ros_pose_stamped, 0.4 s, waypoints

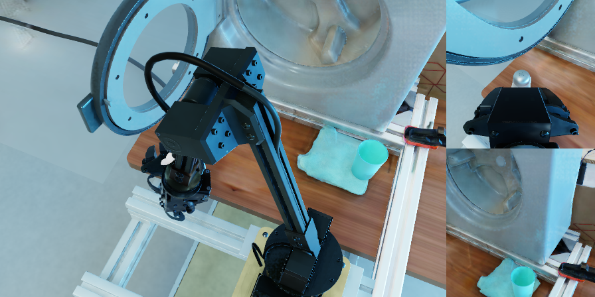R 116 253 62, 68 46 -57, 57 -82 2, 50. Camera -208 26 709, 48 20 -85, 39 -92 1
pose: {position: {x: 0.1157, y: 0.2535, z: 0.0620}, orientation: {x: -0.844, y: -0.268, z: -0.446, w: 0.132}}
gripper: {position: 0.0498}

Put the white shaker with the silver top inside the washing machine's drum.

pose: {position: {x: 0.1362, y: 0.2643, z: 0.0563}, orientation: {x: -0.850, y: -0.254, z: -0.443, w: 0.130}}
gripper: {position: 0.0463}
